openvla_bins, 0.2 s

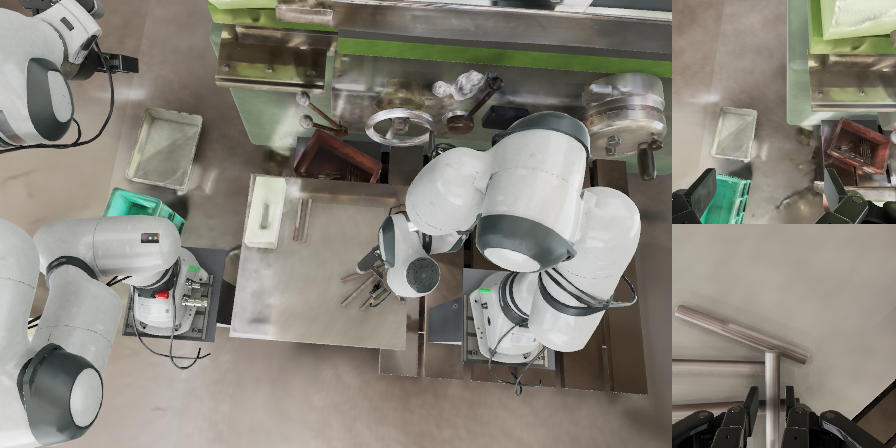R 132 152 1221, -11 14 98, 74 -65 18, 27. L -442 -311 884, 3 -24 97, 100 8 -1, 89. Camera 1242, 1 -26 -97

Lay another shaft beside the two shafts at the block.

127 127 128 128 127 129 76 128 128 128 128 128 128 254
